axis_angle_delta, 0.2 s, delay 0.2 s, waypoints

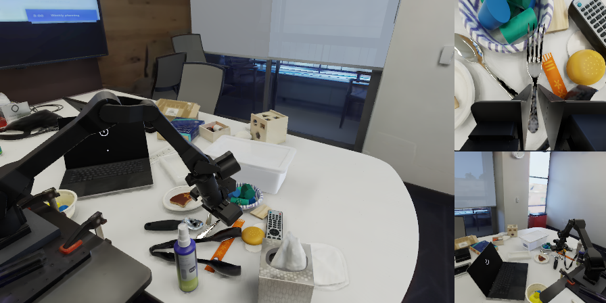R 431 -272 37, 32 -11 -94, -30 -95 1, 7. Camera -146 -633 616, 77 45 -45, 51 -86 0

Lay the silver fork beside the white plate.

position: 0.7 -0.2 3.7; rotation: 0.42 0.90 0.05 0.5; gripper: 0.1
